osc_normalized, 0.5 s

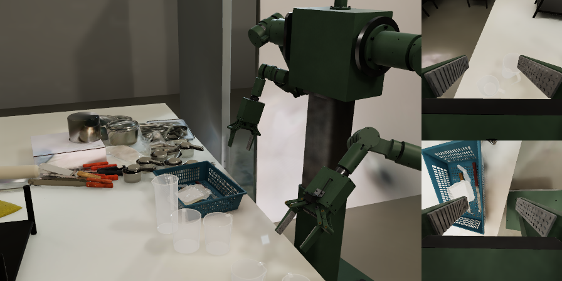R 255 -306 185, 32 -2 -95, -95 6 -32, 85. L 584 421 239, 74 2 -68, 1 -100 -1, 85. Base. Camera 1239 1156 862, -47 -81 -34, -87 50 0

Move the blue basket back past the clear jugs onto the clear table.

[0.000, 0.000, 0.000, 0.000, 0.000, 0.000, -1.00, 0.000, 0.000, 0.000, 0.000, 0.000, 0.000, -1.00, 0.135, 0.084, 0.015]
